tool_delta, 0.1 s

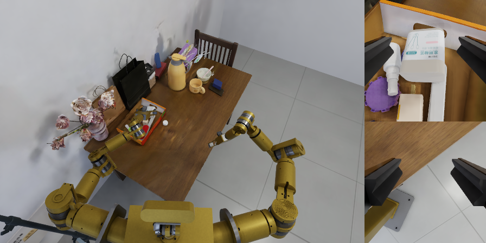R 224 1199 613, -17 95 26, 92 6 39, 64. L -238 1246 930, 10 65 76, 99 0 -14, 80. Camera 1334, 1 83 55, 100 -1 0

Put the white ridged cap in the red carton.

R500500500500500500501 L520506483499499501481
